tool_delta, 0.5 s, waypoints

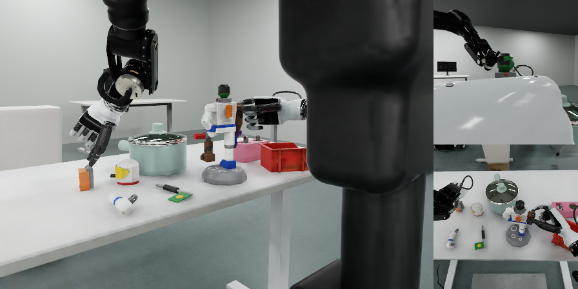R 56 65 898, -84 -34 -42, -45 0 89, 25, tips -67 133 179, -67 174 195, -65 125 142, -84 131 131, -103 137 119. L -306 186 807, -19 98 -8, -43 -1 90, 57, tips 37 102 195, 39 190 209, 45 124 155, 66 127 146, 87 134 139. Camera 254, 0 18 98, 100 0 0

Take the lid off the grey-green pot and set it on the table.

R500500500500500500475t500500500i500500500 L408554430490429467498t500501500
